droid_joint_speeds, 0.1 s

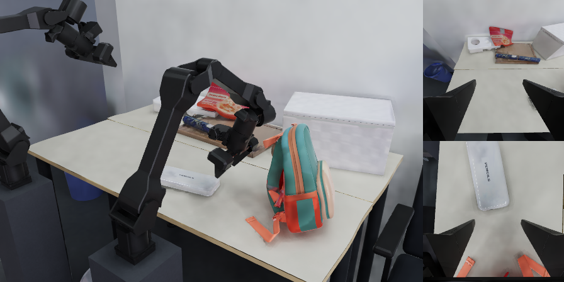R joints -4 122 89 -60 -21 -97, 389 -217 85, -2 36 -93, 100 5 -1, 86. L joints -1 70 74 -44 0 0, 353 244 345, 77 -1 -64, -2 -100 0, 86. Camera -426 -775 601, 73 55 -40, 60 -80 0

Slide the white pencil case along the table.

[-0.02, 0.15, 0.00, 0.01, -0.11, -0.34, 0.00, 0.00, 0.00, 0.00, 0.00, 0.00, 0.00, 0.00]
